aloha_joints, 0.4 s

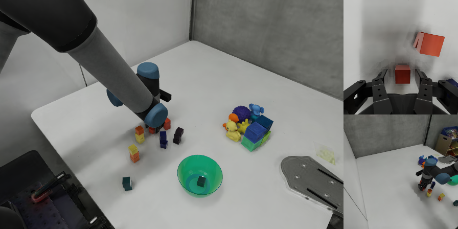R joints -183 -45 107 -152 -90 -10, 589 100 28, -1 0 -100, 11 -99 0, 47. Camera 183 -406 707, 53 50 -68, 70 -72 1
[-3.199, -0.793, 1.870, -2.644, -1.572, -0.168, 0.55]

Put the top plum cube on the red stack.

[-3.209, -0.862, 1.875, -2.584, -1.575, -0.199, 0.55]
